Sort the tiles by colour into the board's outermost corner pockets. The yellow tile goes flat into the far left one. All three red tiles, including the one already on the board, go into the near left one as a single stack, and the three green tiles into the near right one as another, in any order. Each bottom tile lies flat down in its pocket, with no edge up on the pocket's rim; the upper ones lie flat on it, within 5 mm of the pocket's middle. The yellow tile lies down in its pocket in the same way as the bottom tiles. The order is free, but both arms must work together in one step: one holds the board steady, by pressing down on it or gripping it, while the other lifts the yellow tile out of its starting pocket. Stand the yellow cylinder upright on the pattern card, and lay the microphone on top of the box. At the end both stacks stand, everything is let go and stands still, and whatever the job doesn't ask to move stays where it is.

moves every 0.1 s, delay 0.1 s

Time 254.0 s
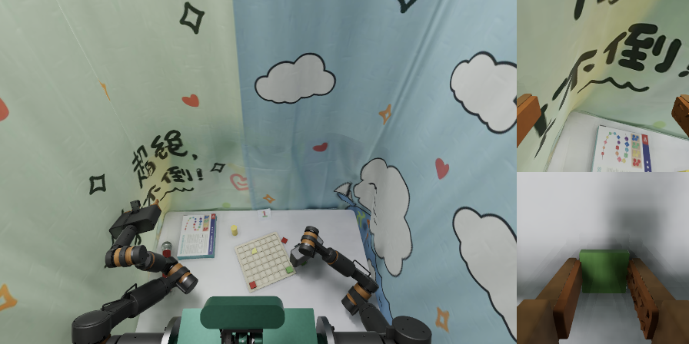C550 R545789366499600499584501554024e598761330 L391704390493542591596478517072e414747342

hold
R500497499500500500506
R500494500
R500489500
R500485500
R499491501
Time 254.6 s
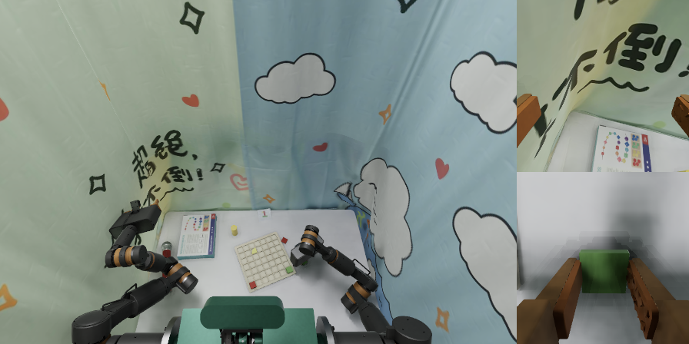C550 R545786366500600498584501554024e597760331 L391704390493542591596478517072e414747342

R499497501
R500500500
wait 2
R494493496500502500500
R488486493500505500500
R475487487500508500500
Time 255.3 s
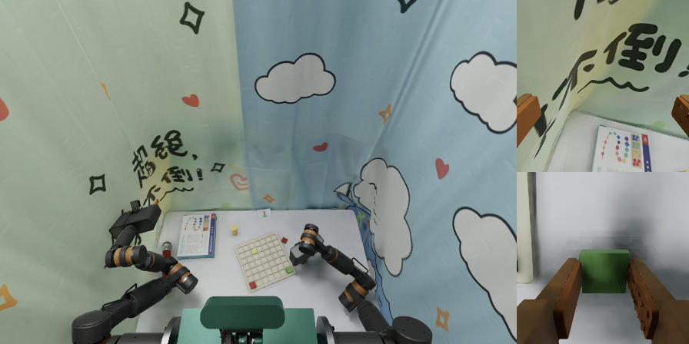C550 R544783365500600498586500552024e594760332 L391704390493542591596478517072e414747342

R465490482501510500500
R466497482501508500500
R472503484500506501500
R485510490499504500500
R494515496
